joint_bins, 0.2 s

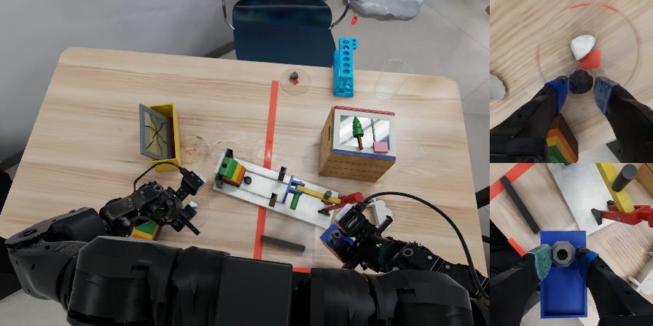R joints -3 79 -57 117 42 -4 -12, 161 -152 116, 36 44 -82, 77 -64 -1, 22. L joints -13 -54 59 92 -46 3 46, 190 205 22, 15 -9 -99, -58 -81 -2, 24. Camera -6 22 863, 38 5 -92, 13 -99 0

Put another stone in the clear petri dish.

128 128 128 128 128 128 128 0 128 128 127 129 128 128 129 94
